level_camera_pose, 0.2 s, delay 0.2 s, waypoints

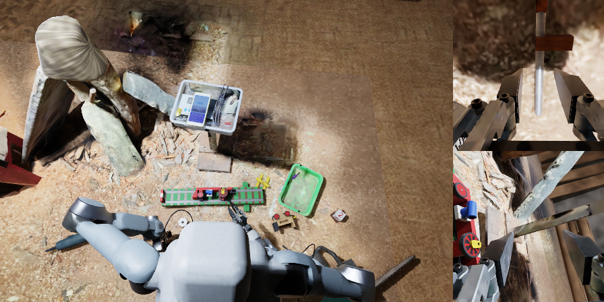R 18 1270 256, -53 19 83, 18 -93 33, 50. L -336 1557 129, 4 100 -6, -98 3 -19, 30. Camera 1568, 0 92 40, 100 0 0
R504817314447519583518407533050 L416889282504600494402503481030

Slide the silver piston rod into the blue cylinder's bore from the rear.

R504818314447519583518408533050 L416891282505600494402503481000
